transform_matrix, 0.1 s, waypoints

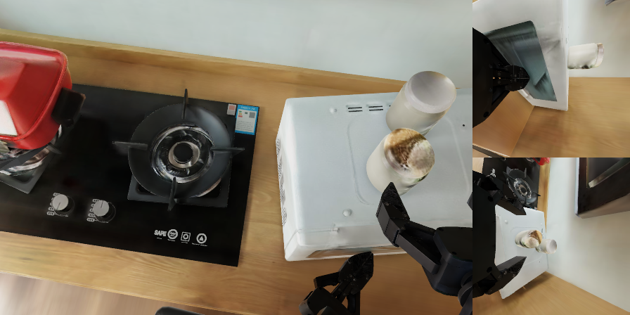R 371 -221 385, 79 14 -60, 16 -99 -1, 103. L 310 -231 109, 85 -50 -19, -51 -86 0, 0. Camera 158 -10 890, 36 8 -93, 23 -97 0
right matrix: 0.589 0.164 0.791 0.371 0.093 -0.986 0.136 -0.221 0.803 -0.007 -0.596 0.385; gripper: 0.103
left matrix: 0.166 -0.507 0.846 0.310 -0.100 -0.862 -0.497 -0.231 0.981 -0.002 -0.194 0.109; gripper: 0.000

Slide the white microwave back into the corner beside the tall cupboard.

left matrix: 0.157 -0.479 0.864 0.331 -0.088 -0.878 -0.471 -0.222 0.984 -0.003 -0.180 0.113
